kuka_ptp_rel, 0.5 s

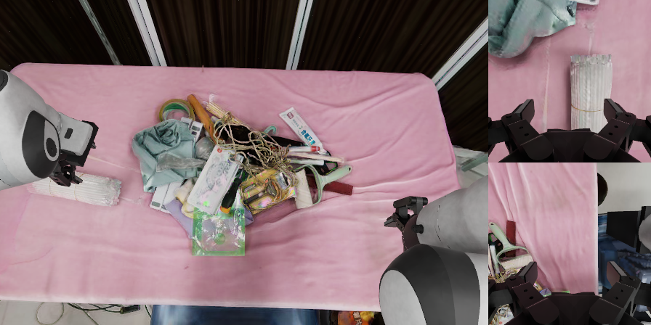R joints 0 -40 0 -153 0 111 45, 325 -250 311, -4 1 -100, -100 1 4, 85. L joints 7 12 11 -133 -4 144 72, 497 411 129, 0 0 -100, -99 11 0, 85. Camera 252 5 859, 36 2 -93, 8 -100 1

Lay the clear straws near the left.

L: PTP_REL {A1 2.42, A2 -0.18, A3 1.35, A4 -1.16, A5 -0.47, A6 0.94, A7 3.86}
